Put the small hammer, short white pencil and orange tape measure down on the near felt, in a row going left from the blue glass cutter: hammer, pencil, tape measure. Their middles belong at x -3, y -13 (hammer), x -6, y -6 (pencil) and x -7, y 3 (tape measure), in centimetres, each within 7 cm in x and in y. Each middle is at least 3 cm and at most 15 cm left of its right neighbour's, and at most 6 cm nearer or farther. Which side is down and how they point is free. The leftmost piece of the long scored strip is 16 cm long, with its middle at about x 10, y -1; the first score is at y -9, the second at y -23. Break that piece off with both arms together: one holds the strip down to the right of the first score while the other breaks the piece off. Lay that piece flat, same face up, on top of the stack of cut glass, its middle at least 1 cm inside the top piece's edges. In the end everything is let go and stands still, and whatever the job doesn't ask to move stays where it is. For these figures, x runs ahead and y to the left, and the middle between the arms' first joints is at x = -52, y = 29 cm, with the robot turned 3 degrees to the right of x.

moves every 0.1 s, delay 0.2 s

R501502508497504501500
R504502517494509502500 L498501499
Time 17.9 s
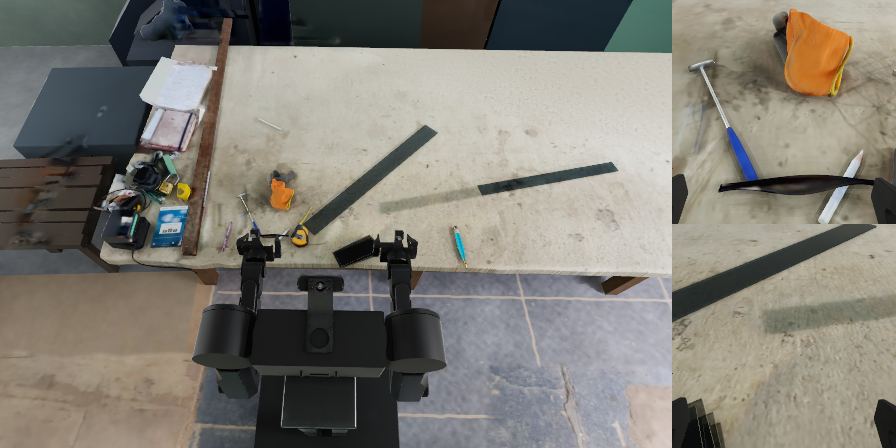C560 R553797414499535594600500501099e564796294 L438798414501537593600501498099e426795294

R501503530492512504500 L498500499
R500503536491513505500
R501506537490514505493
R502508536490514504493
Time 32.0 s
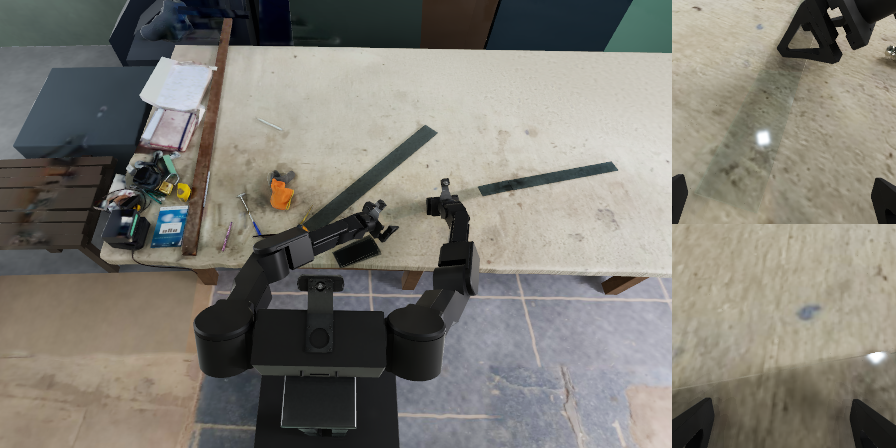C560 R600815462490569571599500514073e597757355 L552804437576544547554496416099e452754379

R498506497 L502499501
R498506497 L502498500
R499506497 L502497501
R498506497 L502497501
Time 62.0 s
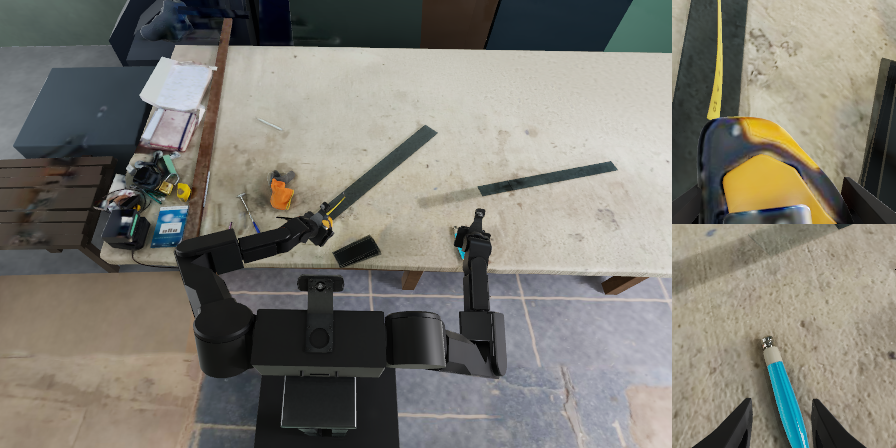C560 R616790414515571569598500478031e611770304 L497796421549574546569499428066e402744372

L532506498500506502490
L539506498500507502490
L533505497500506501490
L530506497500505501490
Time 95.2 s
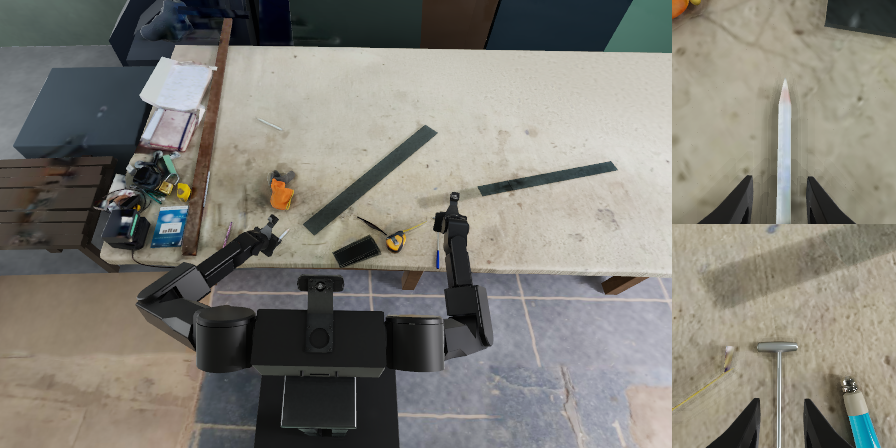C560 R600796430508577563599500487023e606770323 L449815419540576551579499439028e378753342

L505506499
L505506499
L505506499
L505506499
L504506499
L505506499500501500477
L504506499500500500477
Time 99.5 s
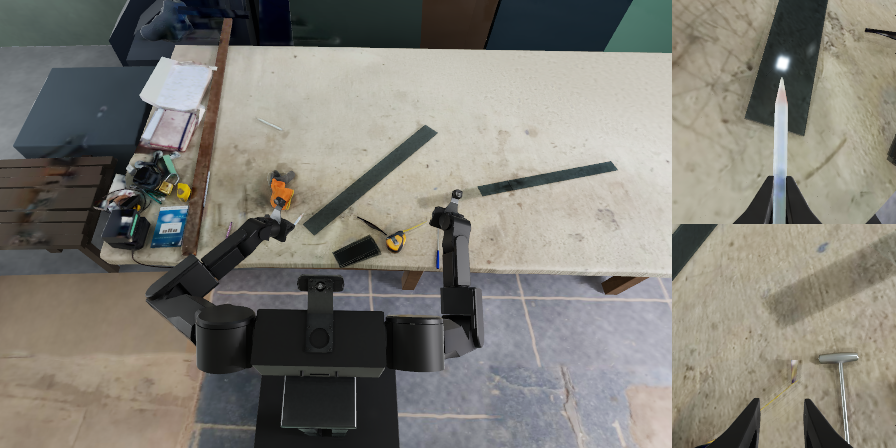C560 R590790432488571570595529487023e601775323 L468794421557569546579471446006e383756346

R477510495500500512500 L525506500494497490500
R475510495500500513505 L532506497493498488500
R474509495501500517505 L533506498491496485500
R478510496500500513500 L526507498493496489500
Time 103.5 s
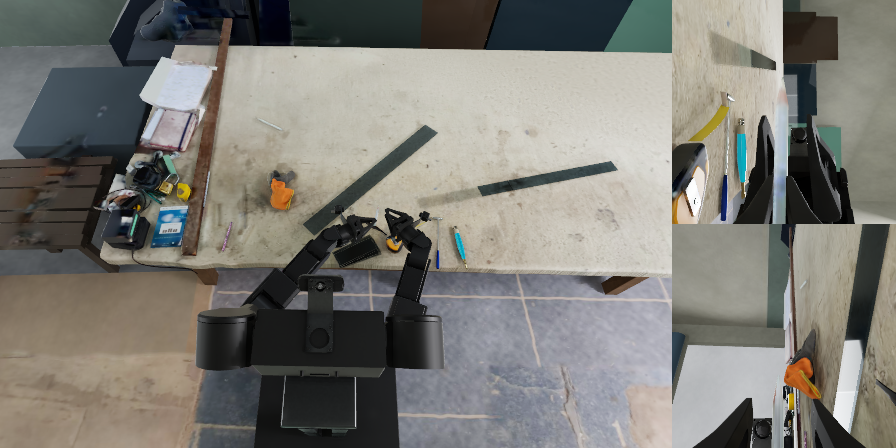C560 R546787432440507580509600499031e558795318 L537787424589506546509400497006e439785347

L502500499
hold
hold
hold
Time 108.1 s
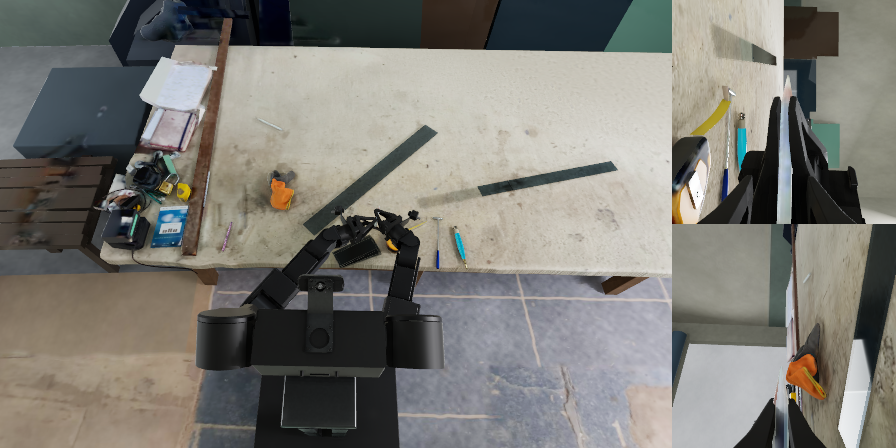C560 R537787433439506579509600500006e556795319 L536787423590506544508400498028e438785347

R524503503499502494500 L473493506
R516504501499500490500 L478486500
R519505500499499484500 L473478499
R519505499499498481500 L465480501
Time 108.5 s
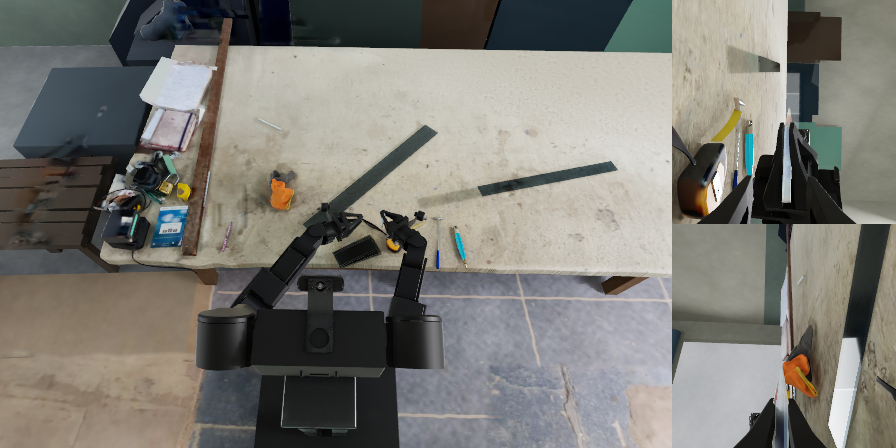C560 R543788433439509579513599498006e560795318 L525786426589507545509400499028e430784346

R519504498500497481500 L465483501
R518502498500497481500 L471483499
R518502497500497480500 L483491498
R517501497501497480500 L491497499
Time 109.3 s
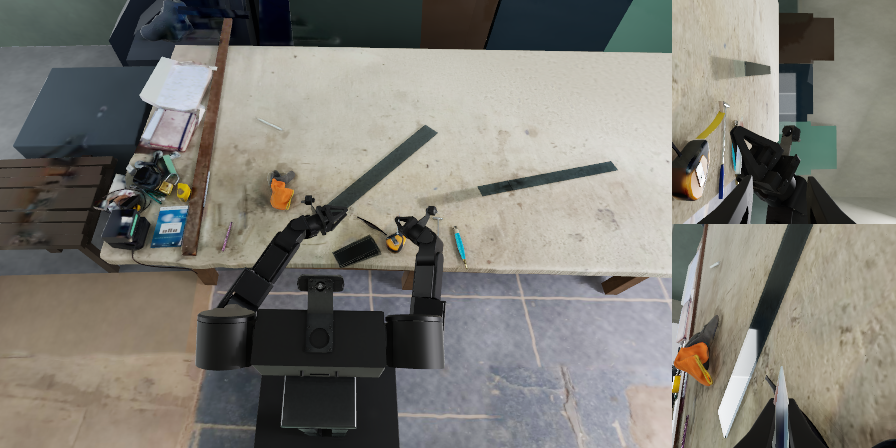C560 R557797430449544574561579495006e579789318 L512776426589506545508400497028e420783345

R517503496500496480500 L497503500
R517504496500496480500 L497502501
R517504496500497480500 L498501501
R516505496500497481500
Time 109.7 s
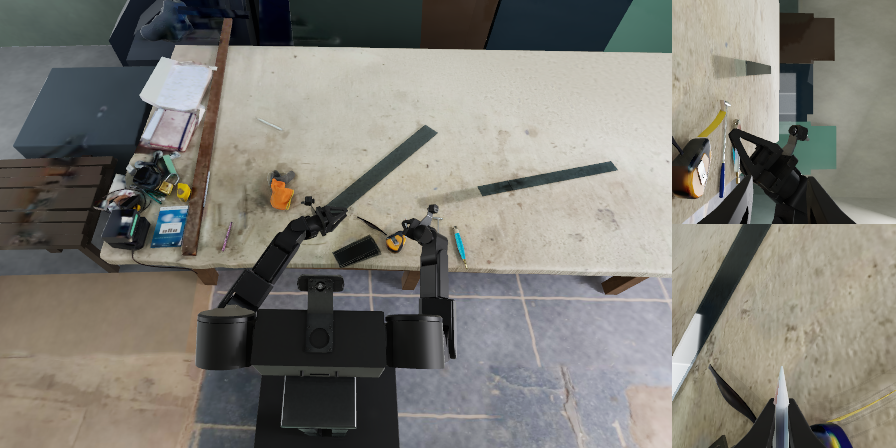C560 R564801428460559570581559496006e587786318 L512776425589506545508400498028e420783344

R515505496500496481500
R517506496500496481500
R517507496499497481500
R517509496499497480500
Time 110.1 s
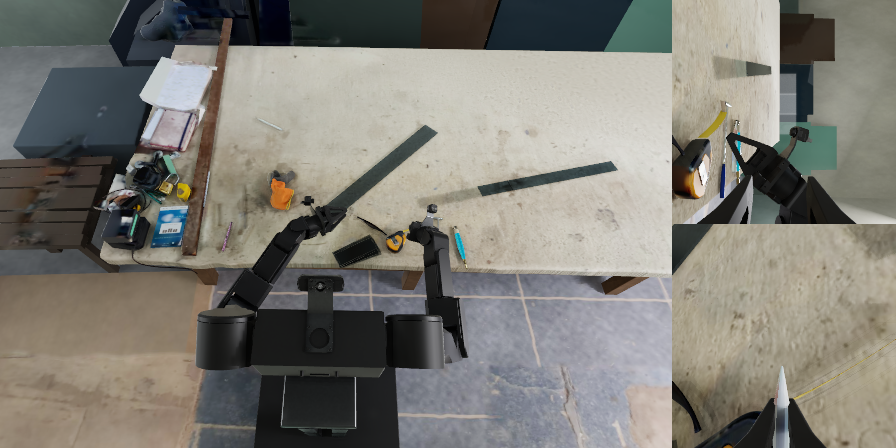C560 R572805427475570567594535499006e594782318 L511776425589506545508400498028e420783344

R514512496499496482500
R515514497499497483500
R512517497499498488500
R507521497499499494500
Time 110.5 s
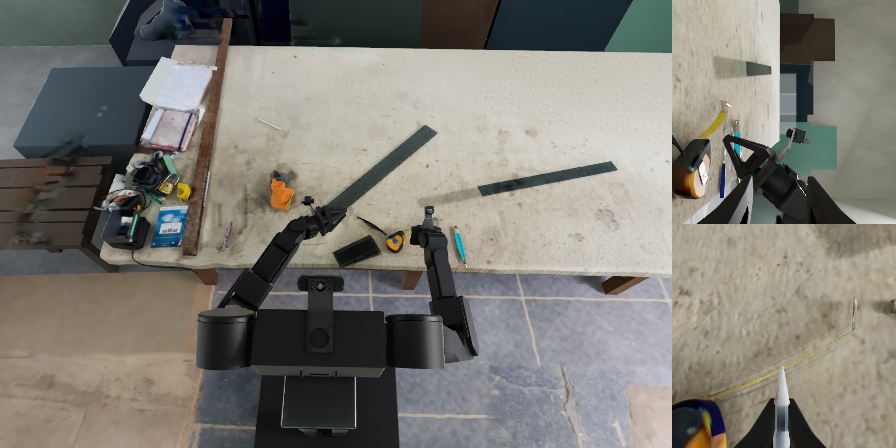C560 R578809425492575565600508503006e598779318 L511776425589506545508400498028e420783344

R506521497499500497500
R505519498
R503511499
R502506500
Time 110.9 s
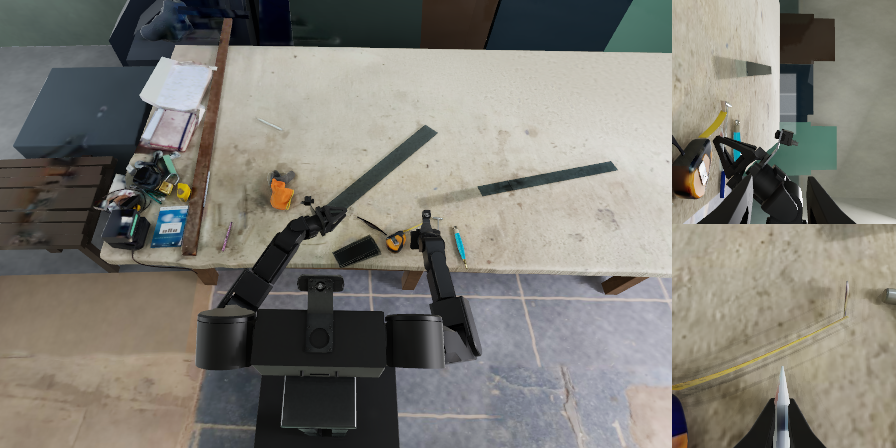C560 R580815425497576565600500505006e600778318 L511776425589506545508400498028e420783344

R500503500
R500503500
R500502500499501500518
R500502500499501500518
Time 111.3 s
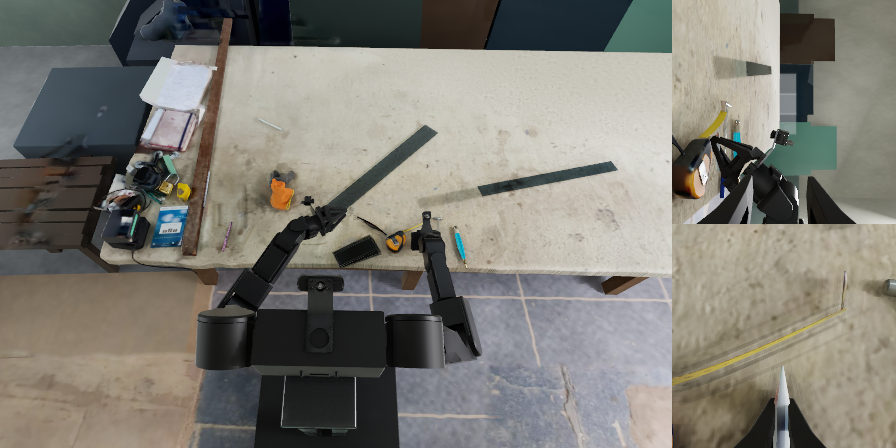C560 R581816425497576565600500505006e600778317 L511776425589506545508400498028e420783344

R499502501500500500513
hold
hold
hold
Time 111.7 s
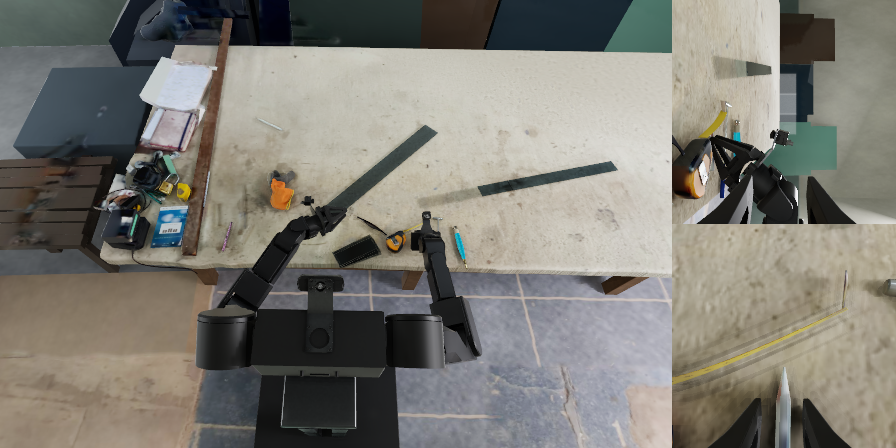C560 R581817425497576565600500505022e600778318 L511776425589506545508400498028e420783344

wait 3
R500487500
R500472500
R502458500
R504446503505499500500
R510445504506499499500
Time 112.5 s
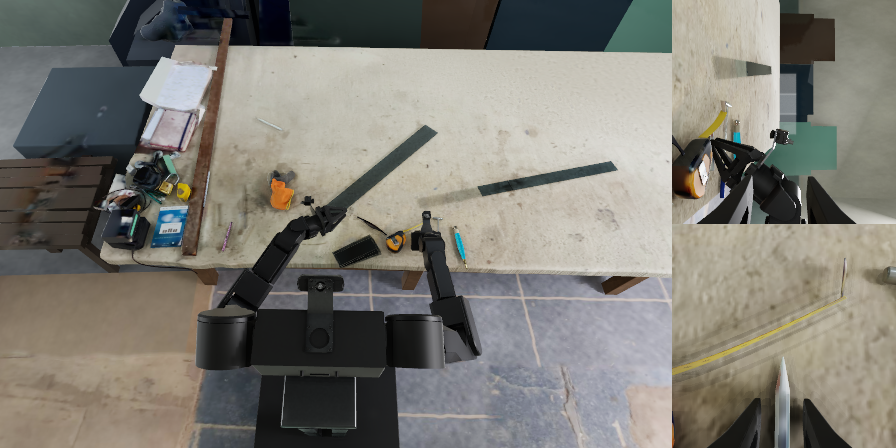C560 R580816423497580560600500504022e600777318 L511776425589506545508400498028e420783344

R520448503506499499500
R526451501506499500500
R530456499506500499500
R533464496506500498500
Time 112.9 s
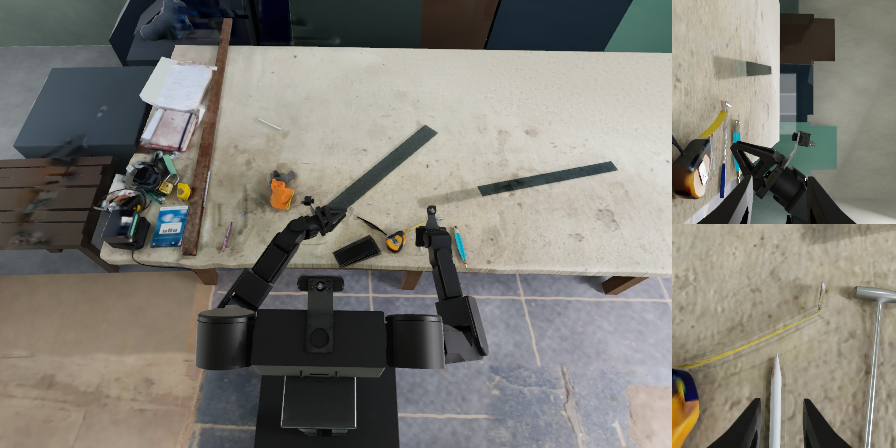C560 R582806421496580560600501505022e603775317 L511776425589506545508400498028e420783344

R532472492505499499500
R534477490503500499500
R536482489
R532483492
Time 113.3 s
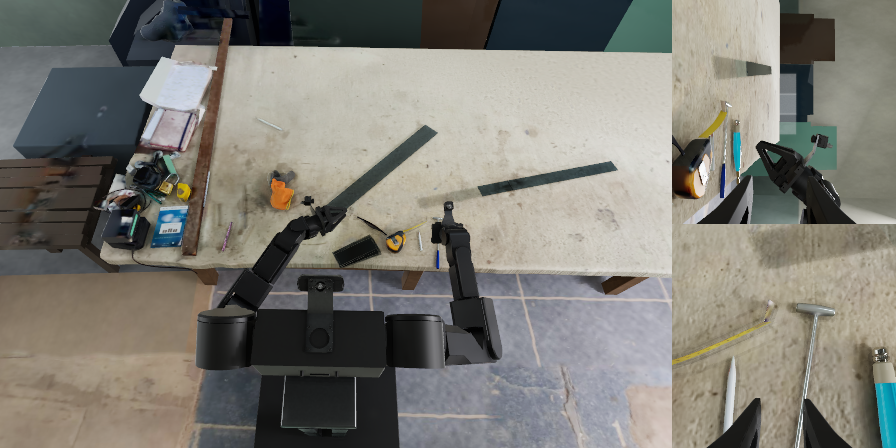C560 R595796420496578563600501505022e611769314 L511776425589506545508400498028e420783344

R533487491
R529489492
R523489494
R519490495
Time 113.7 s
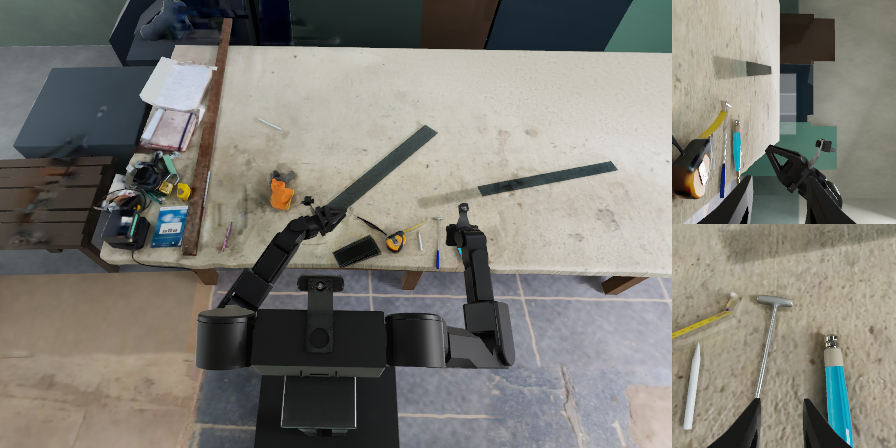C560 R605793417496577563600501505022e616764309 L511776425589506545508400498028e420783344

R516490495
R515490496
R513489497
R513489497
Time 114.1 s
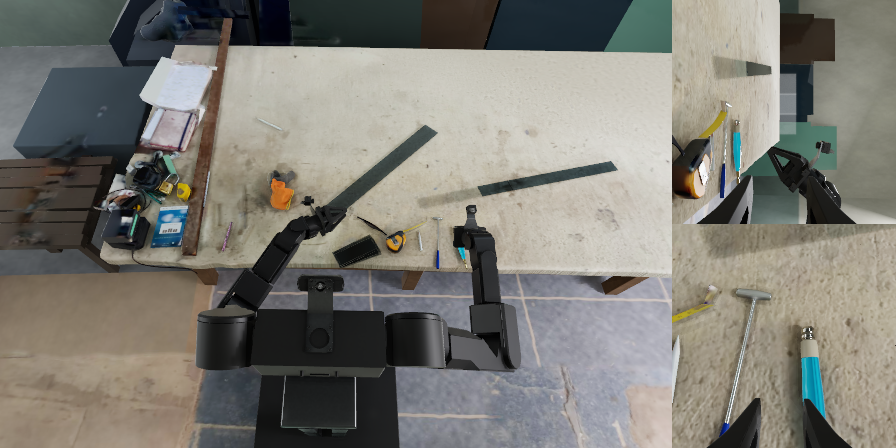C560 R610793415496578563600501505022e618762307 L511776425589506545508400498028e420783344

R513489496
R512490496
R510490498
R507490499
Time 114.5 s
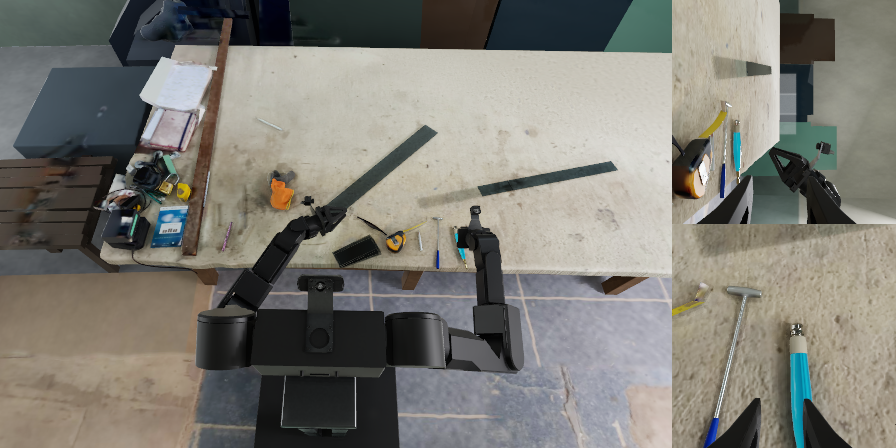C560 R613792414496578563600501505022e619761306 L511776425589506545508400498028e420783344

R505489500
R504489500
R504489500
R504489500
R503491500
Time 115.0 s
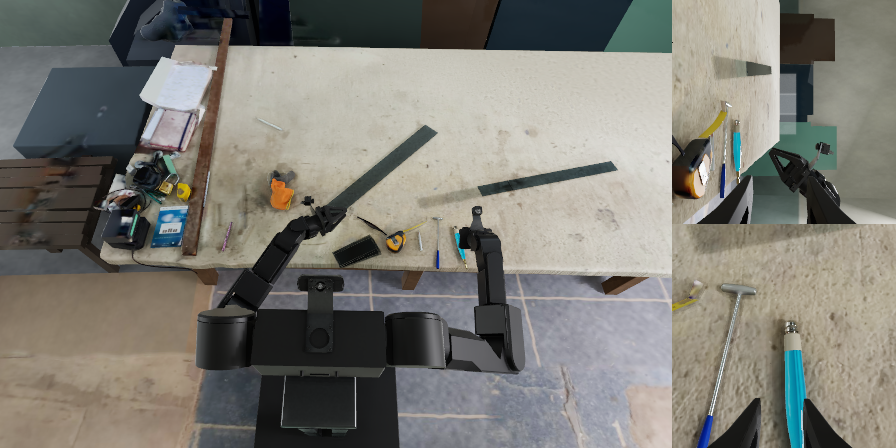C560 R614792414497578563600501504022e619760306 L511776425589506545508400498028e420783344

R499494500
R497497500
R497497500
R498497500
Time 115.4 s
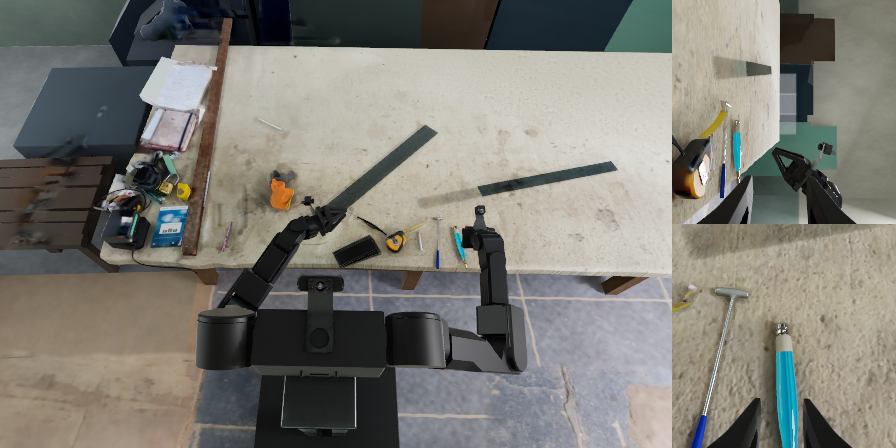C560 R616791414498577564600500504022e620759305 L511776425589506545508400498028e420783344

R499498500
hold
hold
hold
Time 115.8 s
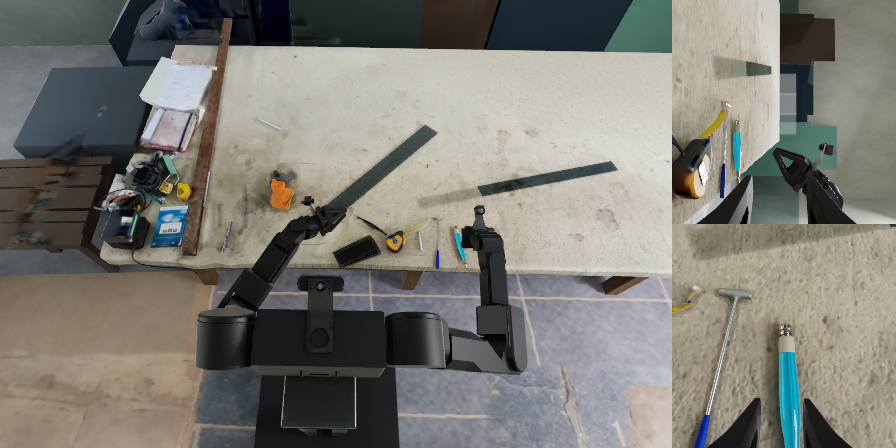C560 R616790414497577564600500504022e620759305 L511776425589506545508400498028e420783344

hold
hold
hold
hold
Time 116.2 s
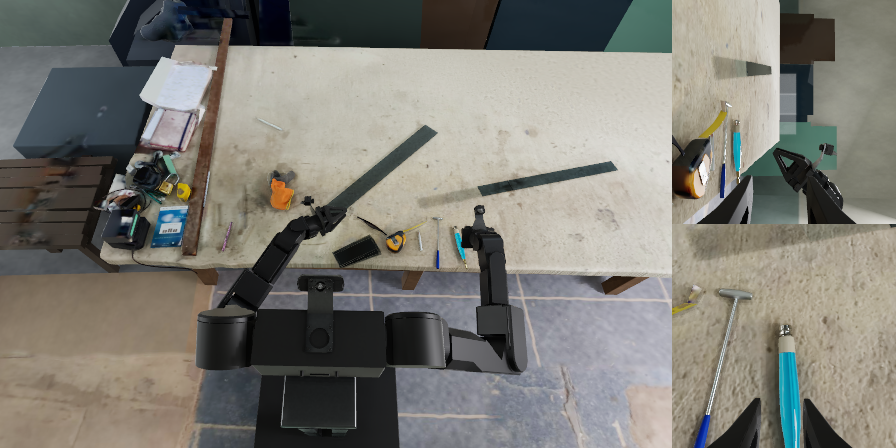C560 R616790414497577564600500504022e620759305 L511776425589506545508400498028e420783344

hold
hold
hold
hold
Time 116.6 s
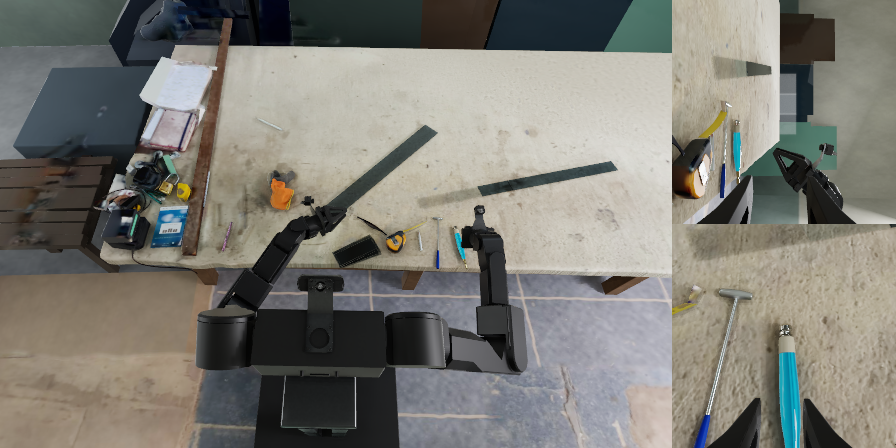C560 R616790414497577564600500504022e620759305 L511776425589506545508400498028e420783344

hold
hold
hold
hold
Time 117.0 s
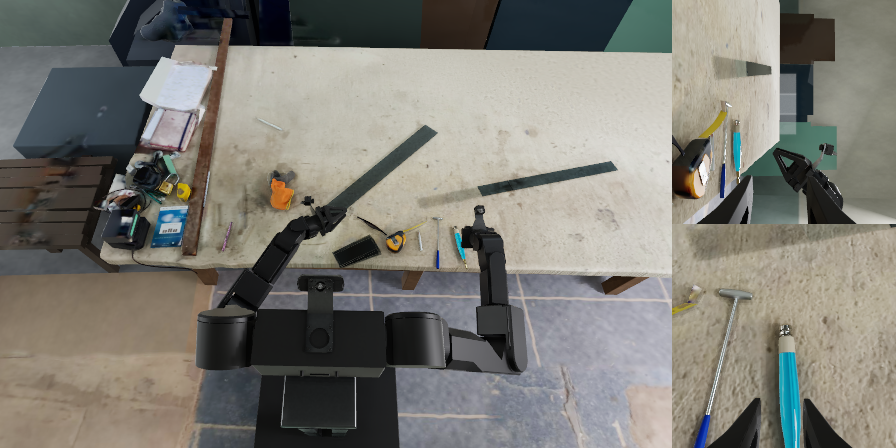C560 R616790414497577564600500504022e620759305 L511776425589506545508400498029e420783344

done
